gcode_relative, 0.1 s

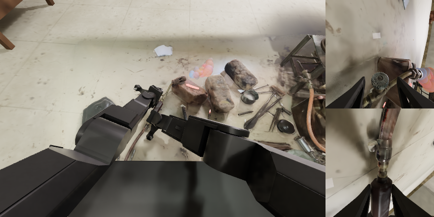R 563 89 44, 51 39 -77, 22 80 55, 32. L 688 55 100, 71 -38 -59, 43 -42 80, 51. Base. Camera 219 27 765, 49 1 -87, 1 -100 -1

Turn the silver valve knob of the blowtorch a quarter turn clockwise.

T1 G91 G1 X0.0 Y0.0 Z0.0 A0.0 B0.0 C0.0 S0.0
T2 G91 G1 X-1.7 Y1.4 Z-2.5 A0.3 B1.5 C0.0 S56.3
